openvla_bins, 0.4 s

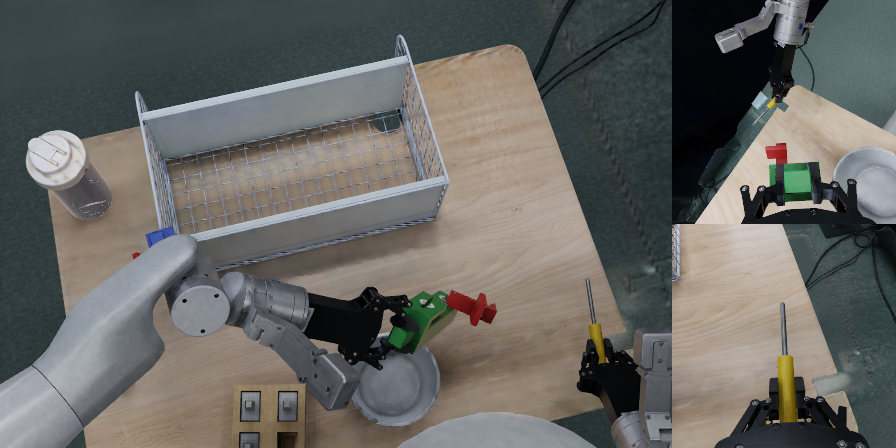R 356 170 1117, -4 -55 83, 100 -5 2, 15. L 76 129 965, 87 23 43, -38 88 29, 22. Camera 1217, 0 -31 -95

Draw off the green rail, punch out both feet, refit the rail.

128 128 128 128 128 128 0 123 139 128 131 130 136 0
